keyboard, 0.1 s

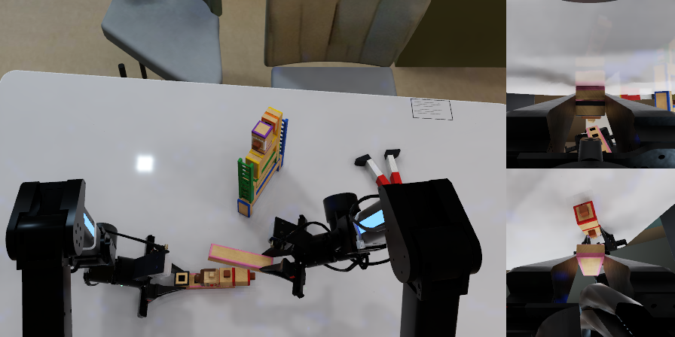R 34 914 318, -84 55 -1, -13 -22 -97, 31. L -148 1008 310, 87 50 1, 0 -1 100, 31. Camera 1023, 1 86 50, 100 -1 0

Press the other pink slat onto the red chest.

R> a17 f5 w1 q2 j1 x31 L> x31
